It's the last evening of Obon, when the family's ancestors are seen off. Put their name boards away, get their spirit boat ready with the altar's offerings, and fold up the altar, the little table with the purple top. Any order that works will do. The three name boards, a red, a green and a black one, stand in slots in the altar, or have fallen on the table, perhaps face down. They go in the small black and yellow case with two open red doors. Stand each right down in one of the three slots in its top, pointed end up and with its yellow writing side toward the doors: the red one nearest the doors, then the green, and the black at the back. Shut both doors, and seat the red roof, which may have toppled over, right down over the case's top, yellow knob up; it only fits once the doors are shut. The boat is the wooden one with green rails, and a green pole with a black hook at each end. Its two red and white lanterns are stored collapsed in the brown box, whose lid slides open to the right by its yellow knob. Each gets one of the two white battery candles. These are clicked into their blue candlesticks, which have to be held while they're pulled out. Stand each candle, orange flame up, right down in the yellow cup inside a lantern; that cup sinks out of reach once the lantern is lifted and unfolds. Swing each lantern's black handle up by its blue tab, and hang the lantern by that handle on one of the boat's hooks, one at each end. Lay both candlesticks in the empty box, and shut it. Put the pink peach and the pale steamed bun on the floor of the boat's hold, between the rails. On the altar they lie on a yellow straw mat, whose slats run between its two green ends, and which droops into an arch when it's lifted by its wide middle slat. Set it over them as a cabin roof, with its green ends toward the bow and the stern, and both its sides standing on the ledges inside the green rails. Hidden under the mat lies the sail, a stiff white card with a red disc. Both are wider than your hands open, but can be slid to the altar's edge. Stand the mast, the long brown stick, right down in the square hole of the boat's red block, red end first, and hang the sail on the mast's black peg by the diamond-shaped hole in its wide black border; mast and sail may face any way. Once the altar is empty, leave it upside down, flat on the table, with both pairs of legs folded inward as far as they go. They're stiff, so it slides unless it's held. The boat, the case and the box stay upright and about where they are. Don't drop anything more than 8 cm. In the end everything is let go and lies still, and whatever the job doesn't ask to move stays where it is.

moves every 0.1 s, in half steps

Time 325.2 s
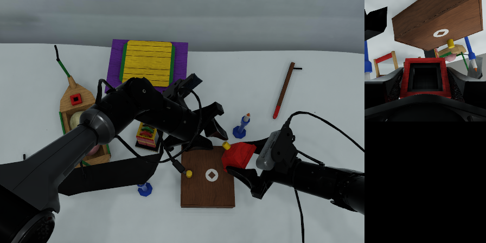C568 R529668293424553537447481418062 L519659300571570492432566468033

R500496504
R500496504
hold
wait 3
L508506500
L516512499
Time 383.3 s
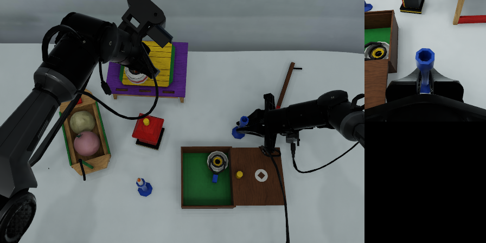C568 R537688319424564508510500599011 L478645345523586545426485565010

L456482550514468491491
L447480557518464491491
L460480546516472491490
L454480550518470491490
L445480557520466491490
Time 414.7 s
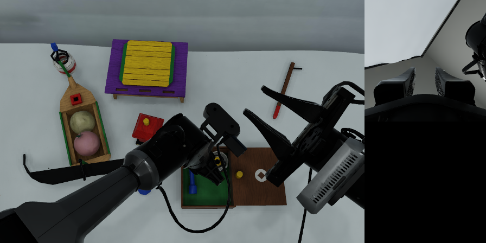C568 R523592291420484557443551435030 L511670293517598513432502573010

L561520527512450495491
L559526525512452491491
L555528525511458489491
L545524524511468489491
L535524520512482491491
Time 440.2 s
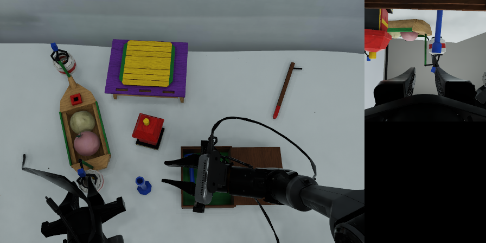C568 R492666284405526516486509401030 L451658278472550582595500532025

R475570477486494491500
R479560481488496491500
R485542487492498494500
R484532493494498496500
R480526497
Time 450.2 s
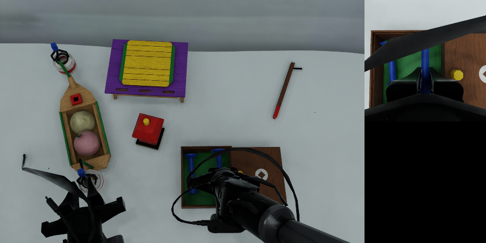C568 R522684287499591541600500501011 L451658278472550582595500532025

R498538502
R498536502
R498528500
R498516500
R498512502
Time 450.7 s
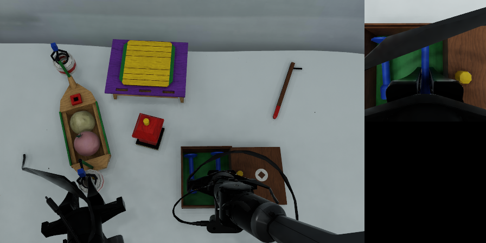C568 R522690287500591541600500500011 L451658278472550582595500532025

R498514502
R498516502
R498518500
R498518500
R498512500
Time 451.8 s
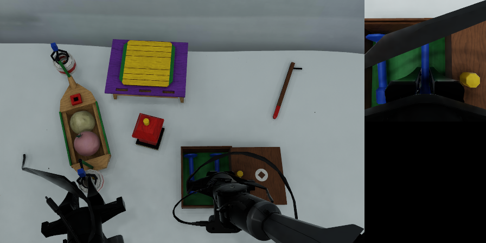C568 R522694287499591541600501501017 L451658278472550582595500532025

R500498500500498500509
hold
hold
hold
R501470484502498498500
R502444466
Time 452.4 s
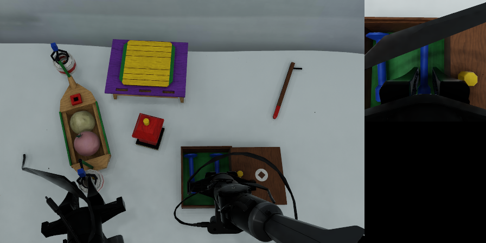C568 R523693286499591541600500502021 L451658278472550582595500532025

R493416472500508506500
R481404483501520512500
R492414498497532514500
R504424510495540514500
R517444511489544513505
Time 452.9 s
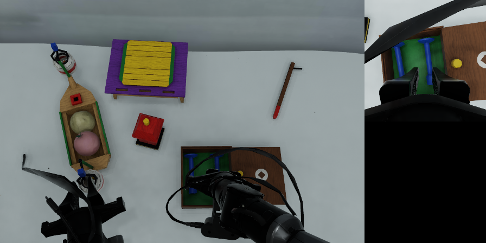C568 R521677284498591540599509486022 L451658278472550582595500532025

R522460509485544511505
R526470505480544509505
R526476503478542509500
R524478503476542509505
R524480503476540509500
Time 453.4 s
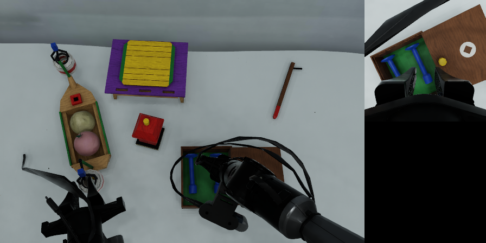C568 R526672286502595530591511459028 L451658278472550582595500532025

R522482501475540511505
R522486499475540511500
R522490499473538511500
R520494497473538511500
R518496497473538513500
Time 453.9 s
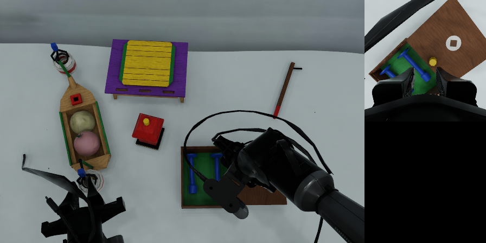C568 R531669287500599513573508433032 L451658278472550582595500532025

R516498497473538513500
R514506497473538513500
R512512497475540513500
R504518496481530511500
R498520494488520507500
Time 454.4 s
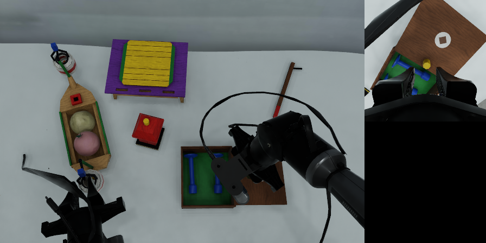C568 R534672288494600499555502417032 L451658278472550582595500532025

R494518494492510504500
R494518496496506502500
R494520496496506502500
R494520498496506502500
R494520498496506504500
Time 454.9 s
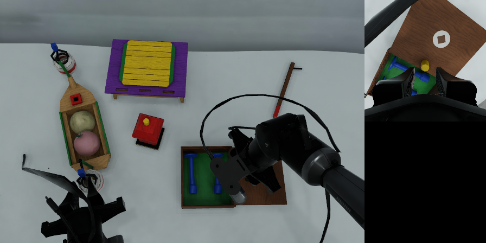C568 R534675287493600496553500415032 L451658278472550582595500532025

R496514498498506502500
R496508498
R496504498
R496502498
R496502498
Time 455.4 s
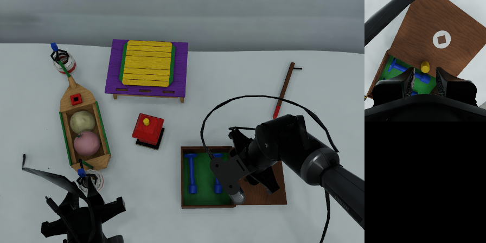C568 R534676287493600496552501414032 L451658278472550582595500532025

R496502498
R496500498
hold
hold
R494512498500498502500
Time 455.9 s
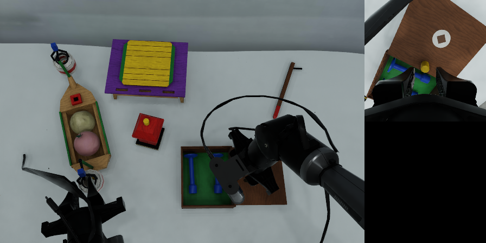C568 R534677287493600496551500414032 L451658278472550582595500532025

R490524497500496502500
R490528495
R490526495500494500500
R492522496
R494520496
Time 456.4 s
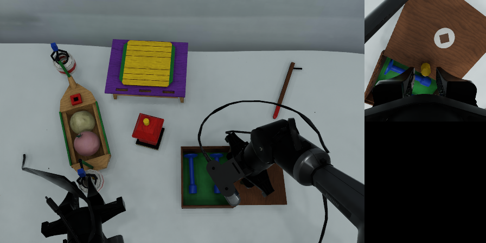C568 R533681286492600496551500414032 L451658278472550582595500532025

R496518496
R496518496
R496512498
R498506498
R500502500500498500468
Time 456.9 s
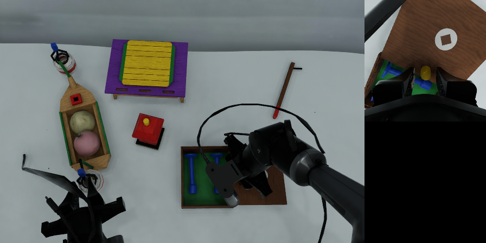C568 R532684286492600496551500414026 L451658278472550582595500532025

R502502500500500500468
R502502500500500500481
R502502500500500500487
R502502500500500500487
R500502500500500500487
R472498499500498500490
R442494499500496498490
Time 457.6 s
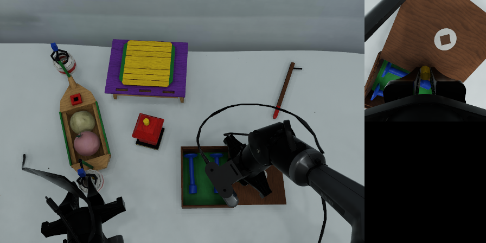C568 R531684286492600496551500414015 L451658278472550582595500532025

R418494500
R408494501
R438494501
R444494501
R444494501
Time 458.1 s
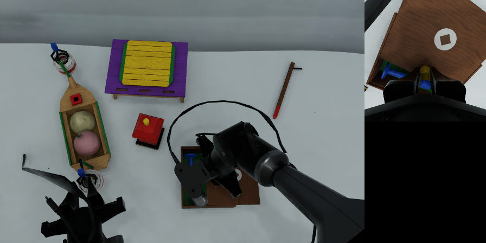C568 R516684286492600496551500414015 L451658278472550582595500532025

R442494501
R450492501
R460494500
R468494500
R474494501
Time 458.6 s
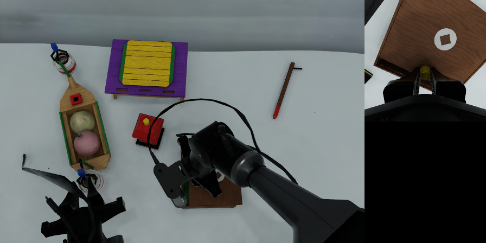C568 R506684286492600496551500414015 L451658278472550582595500532025

R480494501
R482494501
R484494501
R486494501
R492496502502500500490
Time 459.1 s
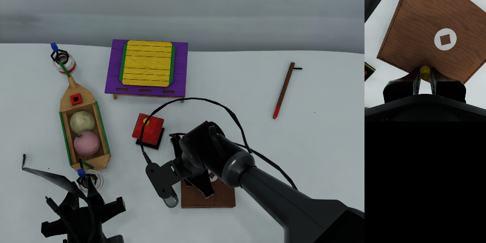C568 R503684286492600496551500414015 L451658278472550582595500532025

R498498502500500502490
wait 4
R500498500500500500519
R500498500500500500519
R500498500500500500515
hold
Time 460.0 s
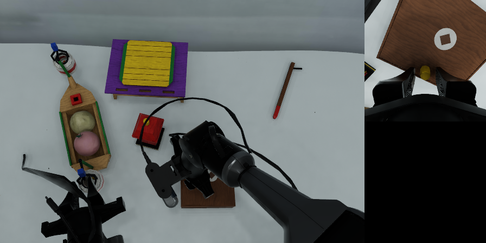C568 R503684286492600495551500414032 L451658278472550582595500532025

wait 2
R502468504 L502498500500492494500
R504440508502500502500 L504496502499484488500
R504428510 L508494502501482486500
R521420515504506502500 L510492503501476480500
R541422518504510500500 L510492503501472478500
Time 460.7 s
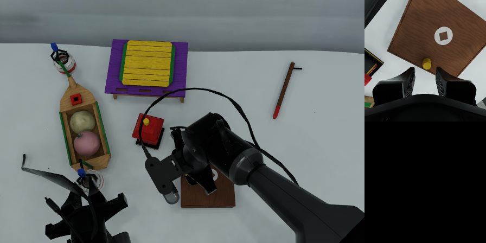C568 R504674287490599497550502414032 L452657278469553579591493541025

R547434518502512498500 L510492503501472480500
R555438521506514500500 L510494503501470480500
R561440523508516504500 L508494506501470480500
R561442525510518505500 L508496506501470480500
R567444527512518505500 L510496505501466478500
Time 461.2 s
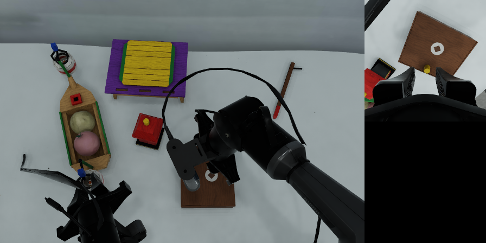C568 R515662291488599502541507409032 L455656278463559572579480557025

R571446524512520505500 L512498505501462476500
R549462518510514505500 L508498506501470484500
R525478513508508504500 L508500506501470482500
R506492508 L510500507499466478500
R500496504 L515500513499460474507
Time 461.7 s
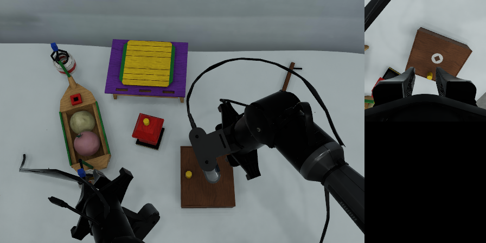C568 R522657294486599506534511407032 L457656280458565563561469573027

R500494504 L517502515499456472507
R500494504 L513506519501456472506
R500494502 L511508521501456472500
L509510530501456472500
L508510538501456472500
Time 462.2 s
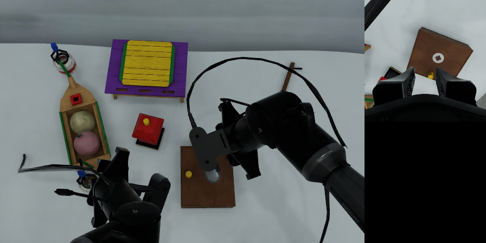C568 R522656294485599508534512407032 L459656285455574550530460587034

L506512548503456472506
L505514554505456472506
L511514562506458470506
L515514567506460468500
L520512571508462464505
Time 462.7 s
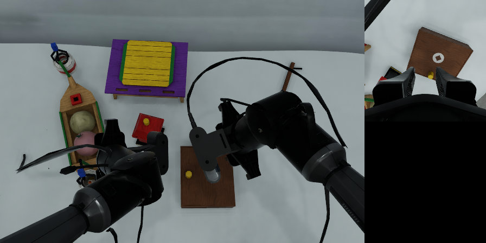C568 R522656294485599508534512407032 L459658296456581539495455589042

L520510573508462464500
L520510573510464463505
L522508575510464463500
L522508575510464461505
L522506577508464462500
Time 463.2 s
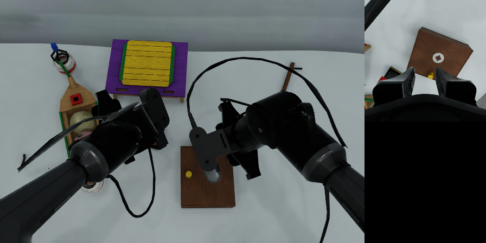C568 R522656294485599508534512407032 L461660310466588533462455581049

L520506575508464462505
L520504575510464461500
L518504575510464461505
L518504577510464461500
L518502577510464461500
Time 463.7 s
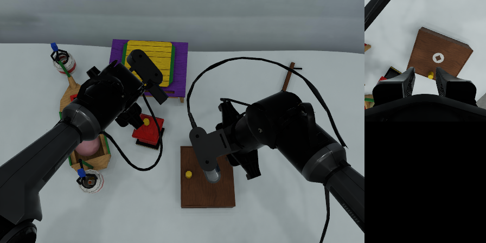C568 R522656294485599508534512407032 L463661324480593530433464565056

L518502577510464461500
L518500575510464459500
L516500575512464459500
L516500575512464459500
L514498575514466459500
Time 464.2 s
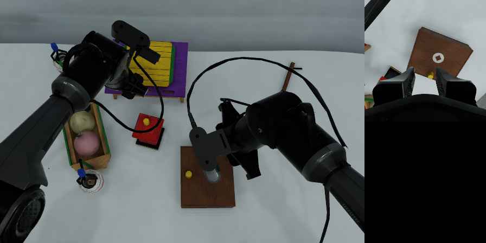C568 R522656294485599508534512407032 L464662336494595532414479546056

L514498575514466459500
L514496575514466459500
L514496573514466459500
L512496574516466459500
L512500570518468461500
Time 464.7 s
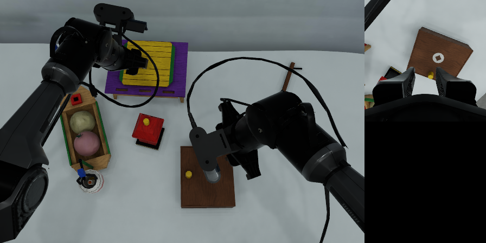C568 R522656294485599508534512407032 L466663350510591539402502521056

L509502564518472465500
L509500554517476471500
L508506542513484479500
L510508532511490485500
L509510524509494490500
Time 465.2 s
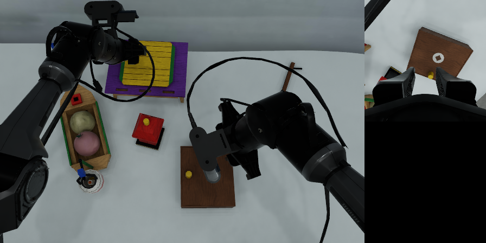C568 R522656294485599508534512407032 L466665357517587546401514509056

L507510520508494492500
L505514516506494494500
L503518514504494494500
L501520514504496494500
L503514512504496496500
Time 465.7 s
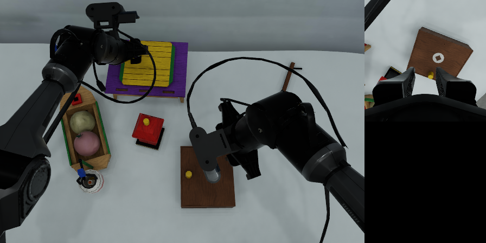C568 R522656294485599508534512407032 L467668359519585548402517507056

L503508510
L502504508
L500502508
L500502508
L500500508
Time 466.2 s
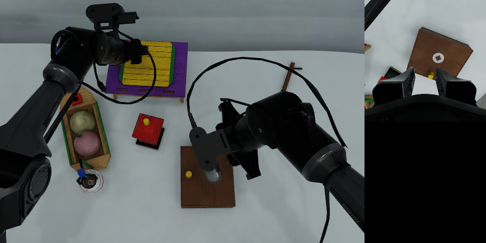C568 R522656294485599508534512407032 L467669359519585549402518507056

L500500506
L500502504
hold
hold
hold
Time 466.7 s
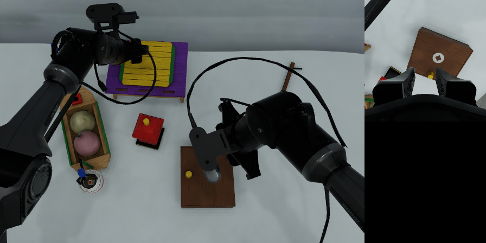C568 R522656294485599508534512407032 L467669360519584550402519506056

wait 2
L500510502500502500500
L500520502
L500518502
L502520500
L502520498
L502520498
